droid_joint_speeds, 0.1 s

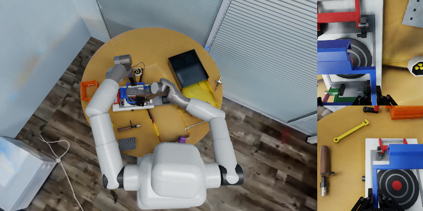R joints 67 4 -78 -66 25 40 49, 434 186 95, -2 59 -80, 100 7 2, 10. L joints -100 15 133 -42 128 -16 70, 565 192 104, 0 -13 -99, 100 7 0, 9. Camera 38 52 1227, 31 -1 -95, -2 -100 0

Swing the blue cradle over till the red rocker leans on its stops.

[-0.01, 0.00, 0.00, 0.00, 0.00, -0.02, -0.01, 1.00, 0.00, 0.00, 0.00, 0.00, 0.00, 0.00, 0.00, 1.00]
